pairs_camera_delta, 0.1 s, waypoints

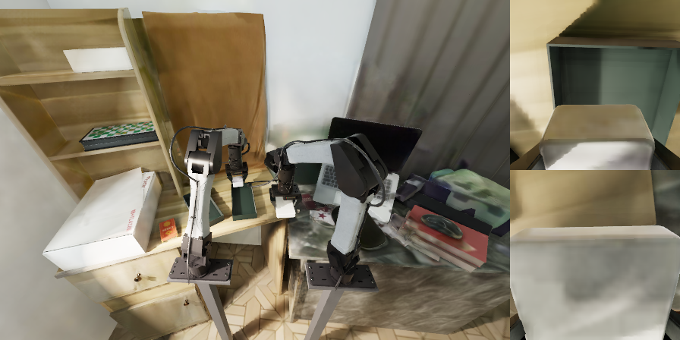R 118 145 769, 4 82 57, 100 -5 1, 72. L -83 57 919, 3 83 56, 98 -12 13, 49. Camera 652, -3 -82 -57

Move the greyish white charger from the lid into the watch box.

R: position x=-4 y=-15 z=-2 rotation rx=+1.9 ry=-0.4 rz=+1.2 grip=-6 | L: position x=+9 y=-1 z=+7 rotation rx=+1.4 ry=+2.0 rz=+0.7 grip=-6
